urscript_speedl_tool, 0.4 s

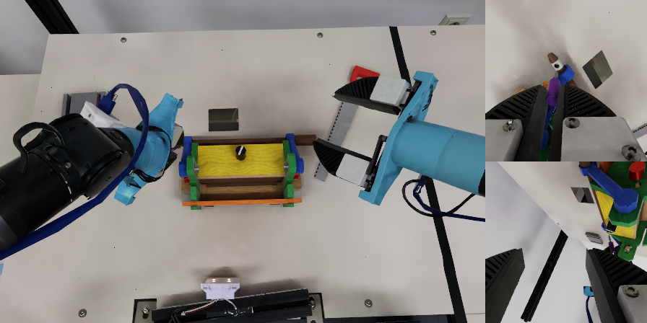R 127 422 214, -62 55 56, -39 41 -83, 60. L -113 519 212, 14 90 41, 48 -42 77, 11. Camera 619, 0 94 34, 100 0 0

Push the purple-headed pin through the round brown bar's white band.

speedl(in_tool([0.000, 0.000, 0.000, 0.00, 0.00, 0.00]), a=5) # right
rq_move(93) # right
speedl(in_tool([0.001, -0.001, 0.024, -0.01, 0.02, 0.01]), a=5) # left
rq_move(255) # left
